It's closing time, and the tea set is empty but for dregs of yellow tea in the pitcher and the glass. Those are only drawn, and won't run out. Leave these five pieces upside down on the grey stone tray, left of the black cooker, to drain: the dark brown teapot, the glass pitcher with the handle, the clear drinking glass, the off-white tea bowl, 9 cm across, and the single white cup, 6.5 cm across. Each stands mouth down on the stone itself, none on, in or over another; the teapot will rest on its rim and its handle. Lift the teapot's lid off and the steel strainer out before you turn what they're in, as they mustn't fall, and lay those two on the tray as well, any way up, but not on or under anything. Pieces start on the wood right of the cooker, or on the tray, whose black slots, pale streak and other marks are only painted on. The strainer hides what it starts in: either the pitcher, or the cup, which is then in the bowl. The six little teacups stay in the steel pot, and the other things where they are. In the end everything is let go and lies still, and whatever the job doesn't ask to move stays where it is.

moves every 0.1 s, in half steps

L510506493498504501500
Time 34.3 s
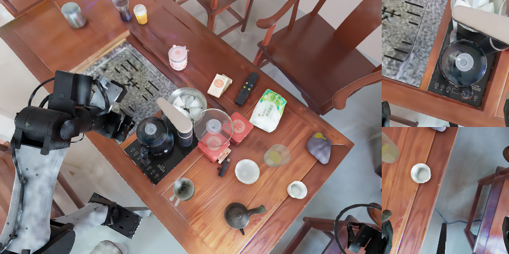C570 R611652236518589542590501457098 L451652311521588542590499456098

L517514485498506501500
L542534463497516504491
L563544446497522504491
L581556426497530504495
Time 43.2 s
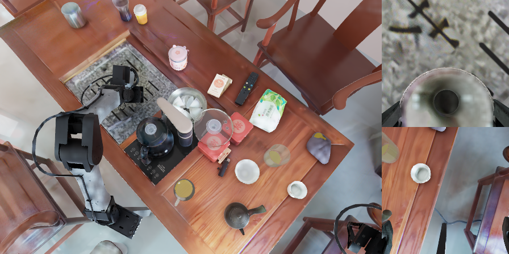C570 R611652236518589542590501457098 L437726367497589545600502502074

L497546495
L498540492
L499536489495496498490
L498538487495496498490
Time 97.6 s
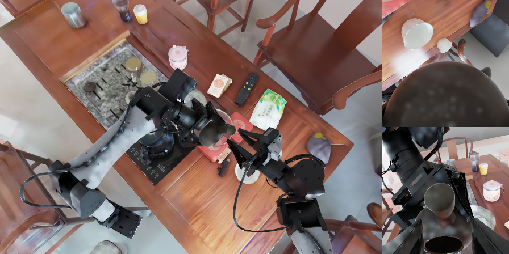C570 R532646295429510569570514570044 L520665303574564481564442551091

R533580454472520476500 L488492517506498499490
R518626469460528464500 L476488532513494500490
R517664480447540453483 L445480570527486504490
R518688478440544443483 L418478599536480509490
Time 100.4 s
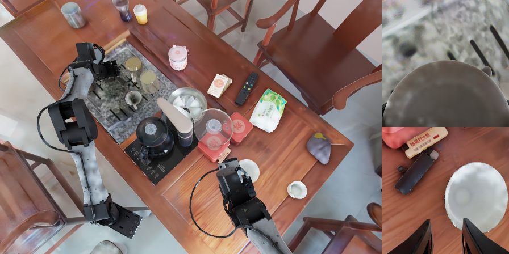C570 R543706275516587547592469525028 L407726397503585553597484520091

L470528521511498517490
L475532513506498513490
L477536503503496510490
L480536496500496509490
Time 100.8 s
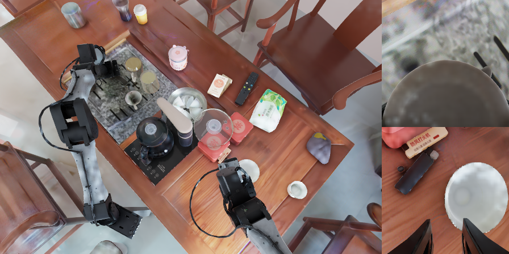C570 R543706275516587547592469525028 L406728400502582557597486518091

L480528492497496508490
L479518495497496508490
L480514496499494507490
L480514496499494507490
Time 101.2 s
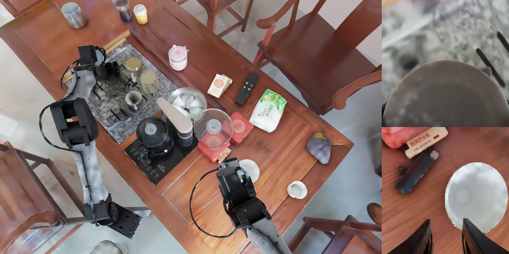C570 R543706275516587547592469525028 L406730399501582557597486518091

L479514497499494507490
L482514496499496507490
L486514494498496505490
L491510496
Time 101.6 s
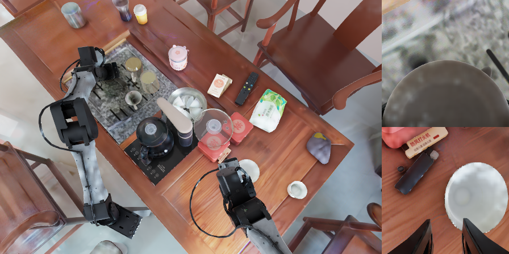C570 R543706275516587547592469525028 L404731399498582557597489520091

L496504497
L501502497
L501502497
L503502496
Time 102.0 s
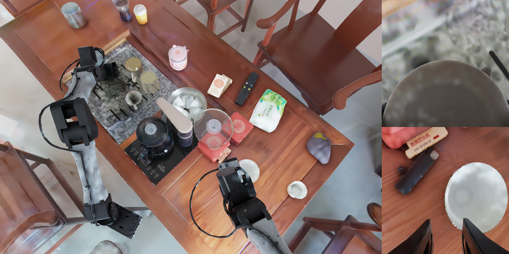C570 R543706275516587547592469525028 L403731399497582557597490520091

L503502496
L503502496
L503502496
L503502496
L503502496
L503502496
R503510505 L501502497497500499514
R503518510 L501502497497500499508
R506542521 L503502496497500499507
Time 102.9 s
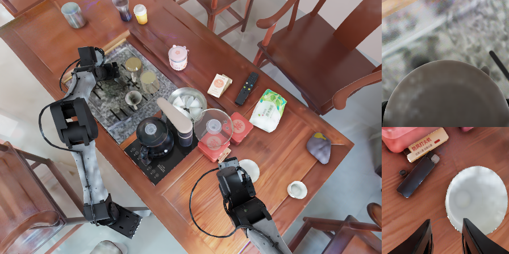C570 R543706275515586548592470525028 L403731399497582557597490520097

R511568530 L503502496
R517584534496500496500 L501488493
R515586530494500496500 L502474490
R508560521 L503438479
